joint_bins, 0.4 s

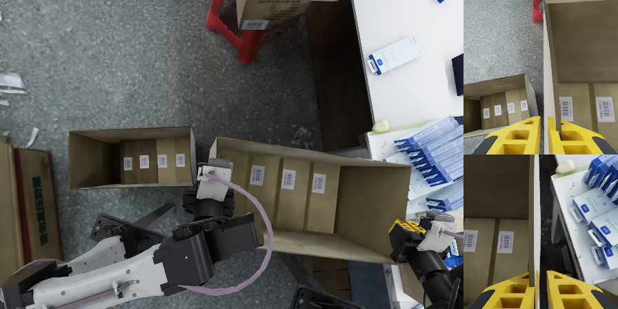R joints -9 65 59 -48 -16 -17, 301 -308 204, 61 20 -77, 26 -96 -4, 5. L joints -54 82 77 -70 -38 -60, 252 140 220, 63 20 -75, 22 -97 -8, 4. Camera 271 122 848, 7 -1 -100, 34 -94 4

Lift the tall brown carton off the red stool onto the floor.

146 143 147 131 142 145 0 154 126 136 144 138 162 0
